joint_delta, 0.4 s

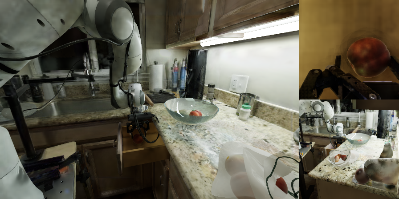R joints 7 49 24 -111 -45 143 -9, 478 275 -127, -4 -17 -99, -95 30 -2, 81. Camera 208 -344 350, 47 82 -31, 87 -50 -1

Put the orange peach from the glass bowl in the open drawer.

R416301598397623435475506
